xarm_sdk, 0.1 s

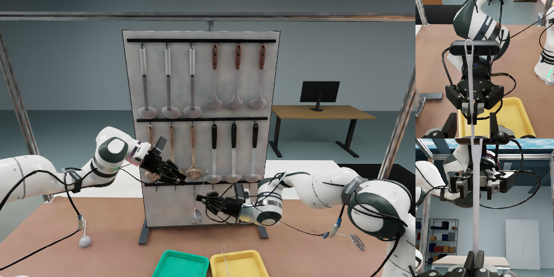R 410 44 449, -1 95 31, 100 1 0, 6. L 400 110 545, 0 -83 -56, -100 0 0, 37. Camera -394 -2 1057, 92 1 -38, 2 -100 0
right.set_servo_cartesian([409.9, 44.2, 449.0, -0.3, -71.7, -89.0])
right.set_gripper_position(58)
left.set_servo_cartesian([400.2, 110.4, 544.6, 179.7, -56.2, -89.7])
left.set_gripper_position(357)

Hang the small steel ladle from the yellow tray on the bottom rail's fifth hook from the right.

right.set_gripper_position(0)
left.set_servo_cartesian([408.9, 71.6, 518.8, 179.7, -57.8, -88.7])
left.set_gripper_position(360)
